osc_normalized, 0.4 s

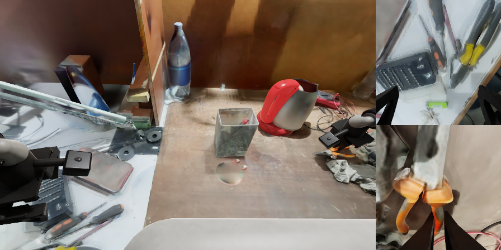R 480 -494 17, 5 -16 -99, 95 30 0, 11. L 226 349 181, -1 5 -100, -97 -26 0, 89. Base. Camera 66 61 557, 70 0 -72, 0 -100 0

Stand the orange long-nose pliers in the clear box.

[0.011, 0.143, 0.027, 0.003, -0.006, -0.045, 1.00, 0.000, 0.000, 0.000, 0.000, 0.000, 0.000, -1.00, 0.000, 0.000, 0.000]
